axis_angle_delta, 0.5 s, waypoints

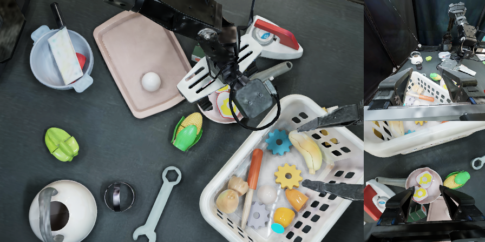R -9 57 61, 20 29 -94, 81 -59 -1, 62. L 84 179 251, 31 -95 -10, -95 -30 -8, 62. Camera 161 27 756, -14 -4 -99, -30 95 0

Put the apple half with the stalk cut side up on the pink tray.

right position: 0.4 1.6 -4.0; rotation: -0.60 0.45 -0.66 7.1
left position: 0.0 0.0 0.0
